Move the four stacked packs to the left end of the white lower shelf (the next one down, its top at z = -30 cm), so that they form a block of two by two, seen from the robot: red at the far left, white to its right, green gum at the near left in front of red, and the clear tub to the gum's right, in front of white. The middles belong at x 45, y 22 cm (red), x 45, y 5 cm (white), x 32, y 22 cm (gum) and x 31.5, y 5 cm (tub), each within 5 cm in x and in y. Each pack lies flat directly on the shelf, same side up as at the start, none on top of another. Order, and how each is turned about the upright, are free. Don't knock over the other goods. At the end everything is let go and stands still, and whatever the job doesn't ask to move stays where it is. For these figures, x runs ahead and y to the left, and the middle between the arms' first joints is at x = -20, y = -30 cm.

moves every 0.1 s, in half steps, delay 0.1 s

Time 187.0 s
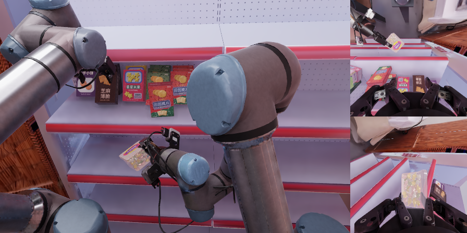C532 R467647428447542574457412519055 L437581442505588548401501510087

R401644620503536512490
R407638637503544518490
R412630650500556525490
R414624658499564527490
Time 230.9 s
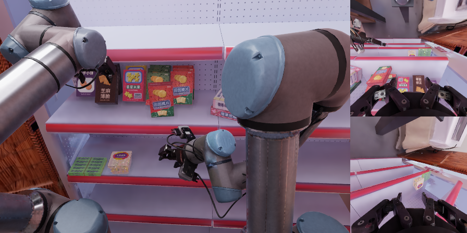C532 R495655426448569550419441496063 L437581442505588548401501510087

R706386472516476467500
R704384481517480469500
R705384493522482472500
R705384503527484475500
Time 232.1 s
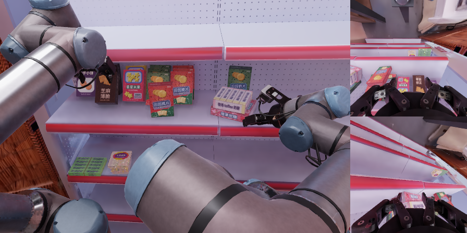C532 R570619437458559569410480462063 L437581442505588548401501510087

R682434637555488488500
R666436639551488491500
R640442629544488495500
R618448616536490497500
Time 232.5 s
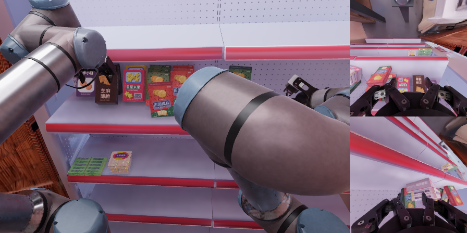C532 R591612454457544579411493455063 L437581442505588548401501510087

R590460593526492497500
R568470571520494499500
R541480547512494499500
R526486528508496500500
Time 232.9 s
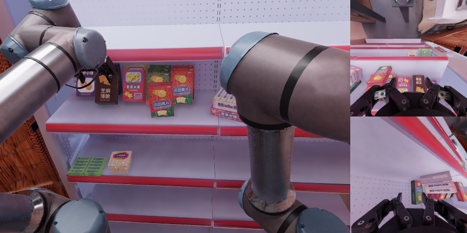C532 R601607464454536581413499451063 L437581442505588548401501510087

R515490517
R506494509
R503496505
R503496503
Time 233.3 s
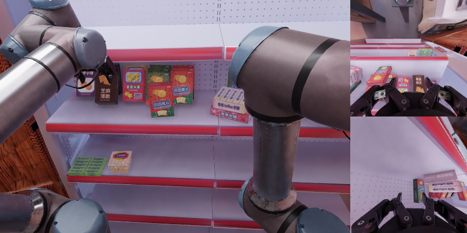C532 R603607466453534582413499451063 L437581442505588548401501510087

R503496503
hold
hold
hold
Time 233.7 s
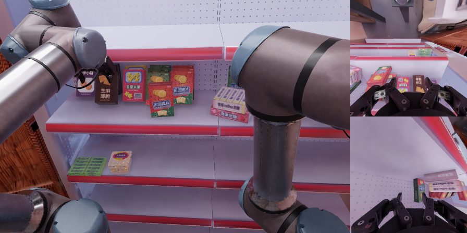C532 R603606466453534582413500450063 L437581442505588548401501510087

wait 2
R490506509
R480512518
R460524539
R440536557
R425546571
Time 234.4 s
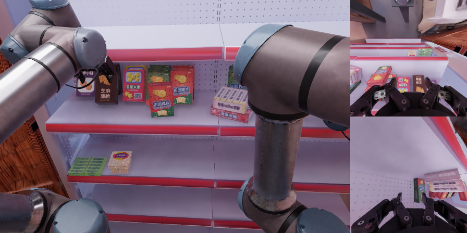C532 R601607470453534582413500450063 L437581442505588548401501510087

R416550581
R416548577
R423544571
R437534553
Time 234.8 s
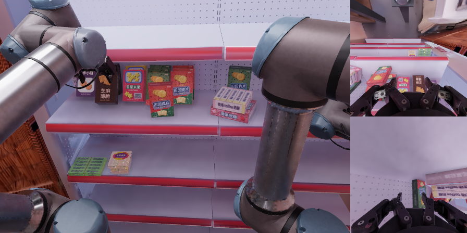C532 R591613479453534581413500450063 L437581442505588548401501510087

R450522540
R455514520
R460508504
R459506492
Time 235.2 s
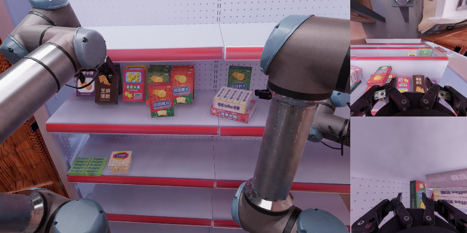C532 R585615483453534582413500450063 L437581442505588548401501510087

R456504482
R453506477
R452504475
R452504475
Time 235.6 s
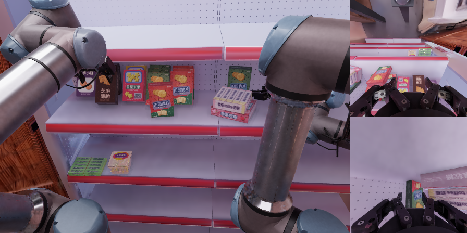C532 R581615482453534582413500450063 L437581442505588548401501510087

R452504475
R459502475
R464502478
R473502484
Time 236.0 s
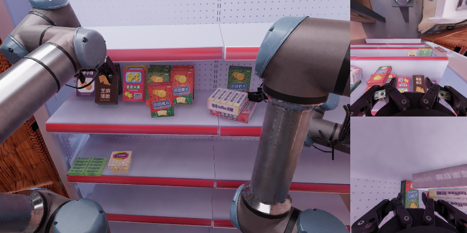C532 R575615479453534582413500450063 L437581442505588548401501510087

R482502488
R497502486
R510500481
R526494463497506503500
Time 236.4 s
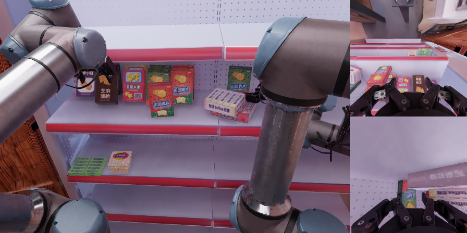C532 R573615478453534582413500450063 L437581442505588548401501510087

R538488445495512505500
R532482422489524515500
R523476405485536520500
R501474399481548532500
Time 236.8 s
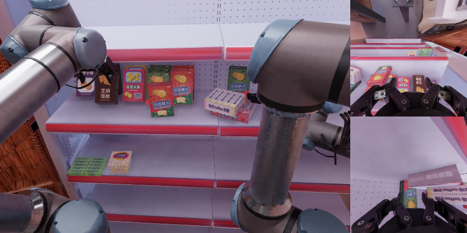C532 R577613471457535583410496456063 L437581442505588548401501510087

R482476397477560539500
R463478402476566545506
R452480409476572550506
R443482415477572555508
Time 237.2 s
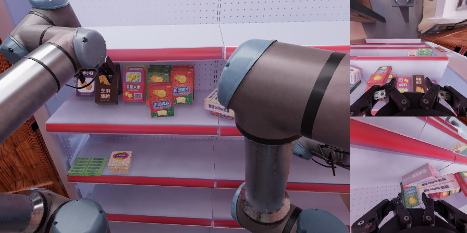C532 R574610459473538589405478480063 L437581442505588548401501510087

R439482423479574557508
R439484429482572560505
R438486433485572564500
R439488437490570567505
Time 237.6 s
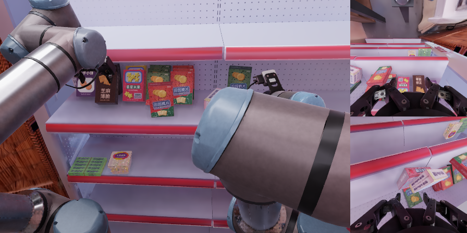C532 R567607451491542590411455511071 L437581442505588548401501510087

R438492442493568568505
R439492446497566569505
R440492449501566570505
R439488454508566570500
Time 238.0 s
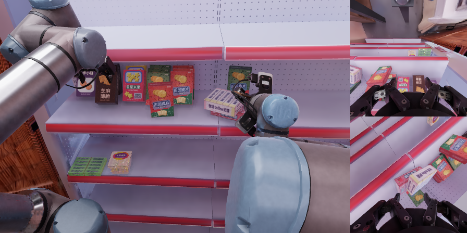C532 R559607444504544590434434536076 L437581442505588548401501510087

R439490454510566570500
R439490456515566568500
R439490456519564567500
R442490459522562562500
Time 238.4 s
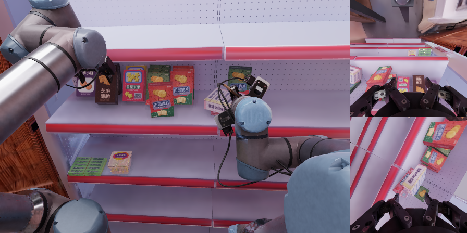C532 R552606439516544588468418547078 L437581442505588548401501510087

R444492461524558560500
R450492465522552552500
R457494470522544544500
R467494477517534535500
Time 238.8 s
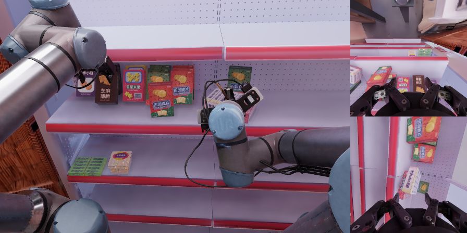C532 R545605434527541587499410543078 L437581442505588548401501510087

R475496484513526526500
R485498489508516516500
R490498494504510509500
R495500497503506505500
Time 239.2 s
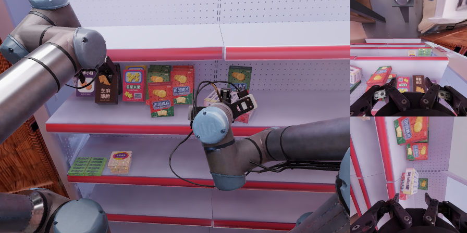C532 R542605433531540586512408538078 L437581442505588548401501510087

hold
hold
hold
hold
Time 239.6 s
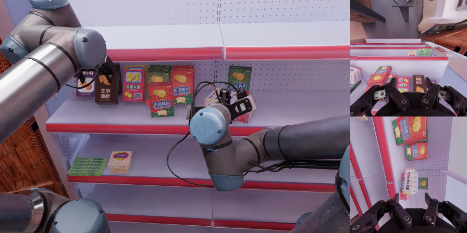C532 R542605432532540586514408537078 L437581442505588548401501510087

hold
hold
R504506509501498498500
R509512518503498497500
R520528538507498496500
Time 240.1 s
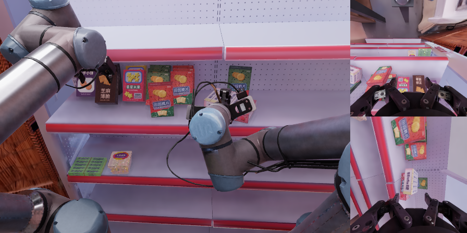C532 R542605433532539587514408536078 L437581442505588548401501510087

R529546557511498495500
R537556571513498495500
R541562580513496493500
R540554583511496493500
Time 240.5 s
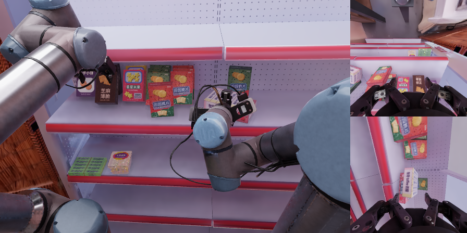C532 R545609441532534589512406531078 L437581442505588548401501510087

R539544579509498494500
R533530574505498497500
R530518569
R524508562
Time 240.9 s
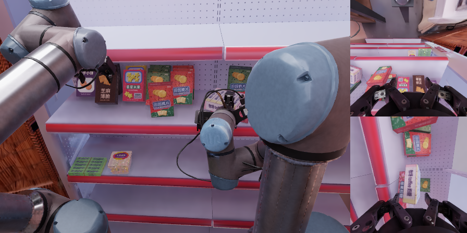C532 R550614450532530590510405528078 L437581442505588548401501510087

R520504555
R514500540
R511498526501500498500
R505492511503500497475
